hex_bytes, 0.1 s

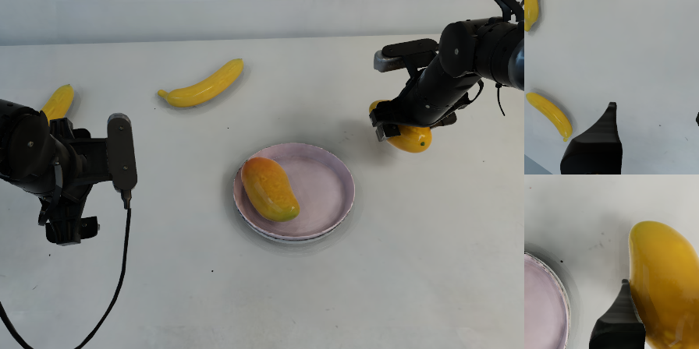R 201 507 493, -12 93 34, 97 3 25, 61. L -242 448 334, -7 91 40, 15 41 -90, 80. Camera 564, -3 78 62, 100 4 0

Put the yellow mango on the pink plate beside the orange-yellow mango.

7D974E7E480B7FF7E1CC980080080080080080032C
